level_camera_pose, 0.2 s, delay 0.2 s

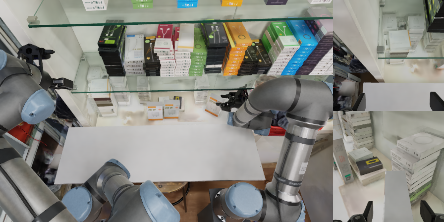R 313 979 710, -73 48 48, 55 -1 84, 67. L -410 568 472, -4 87 48, 100 2 4, 88. Camera 1127, -1 84 54, 100 1 0
R578745427427548548555499584067 L398642368496587548600502504088

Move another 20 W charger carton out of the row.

R559734426416536541540489591065
